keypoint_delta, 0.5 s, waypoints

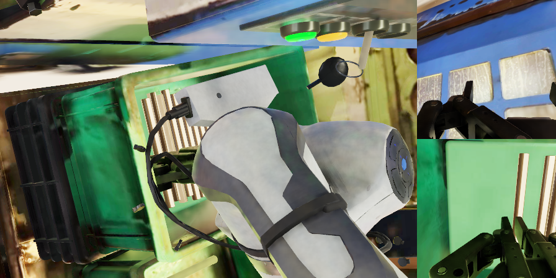R 532 685 81, -9 99 6, 94 6 33, 11. L -155 408 97, 13 87 48, -98 3 22, 88. Camera 817, 67 73 13, 73 -68 0

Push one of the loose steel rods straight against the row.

R497521513494498501473500492 L500500500496500501504500499
